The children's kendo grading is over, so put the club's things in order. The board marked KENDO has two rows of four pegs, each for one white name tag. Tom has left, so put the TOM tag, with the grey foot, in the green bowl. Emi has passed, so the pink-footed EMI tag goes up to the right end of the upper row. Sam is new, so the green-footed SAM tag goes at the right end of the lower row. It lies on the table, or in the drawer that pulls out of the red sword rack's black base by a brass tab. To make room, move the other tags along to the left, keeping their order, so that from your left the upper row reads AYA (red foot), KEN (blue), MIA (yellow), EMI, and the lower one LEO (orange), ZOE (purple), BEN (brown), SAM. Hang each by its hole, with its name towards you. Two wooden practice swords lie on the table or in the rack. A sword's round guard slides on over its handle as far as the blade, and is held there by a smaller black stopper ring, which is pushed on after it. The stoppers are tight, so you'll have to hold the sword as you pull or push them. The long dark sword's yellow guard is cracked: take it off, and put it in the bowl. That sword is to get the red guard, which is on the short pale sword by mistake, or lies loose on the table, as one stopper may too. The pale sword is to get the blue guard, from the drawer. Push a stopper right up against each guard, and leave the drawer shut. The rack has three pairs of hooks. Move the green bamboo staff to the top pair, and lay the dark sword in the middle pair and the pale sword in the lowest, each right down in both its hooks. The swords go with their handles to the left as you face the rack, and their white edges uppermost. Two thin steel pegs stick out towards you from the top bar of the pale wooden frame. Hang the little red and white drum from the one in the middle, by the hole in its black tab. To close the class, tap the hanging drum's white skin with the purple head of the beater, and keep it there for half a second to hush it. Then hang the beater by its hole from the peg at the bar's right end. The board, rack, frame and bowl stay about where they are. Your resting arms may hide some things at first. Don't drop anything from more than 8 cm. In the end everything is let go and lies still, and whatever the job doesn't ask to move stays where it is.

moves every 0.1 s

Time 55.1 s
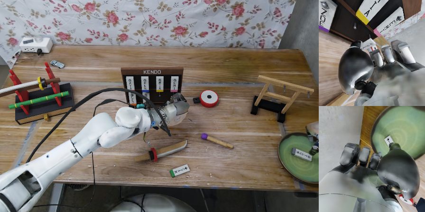C555 R635696345508600497465500406039e616627228 L513692388497536593600502502023e412648286

L497501493
L498502495
L498502498
L498501500
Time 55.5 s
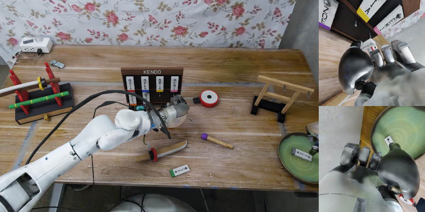C555 R635696345508600497465500406039e616627228 L513692387497536593600502502023e411649285

L498500501
L498501501
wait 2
L489499501
L481498501500500499490
L479497501
L487499501
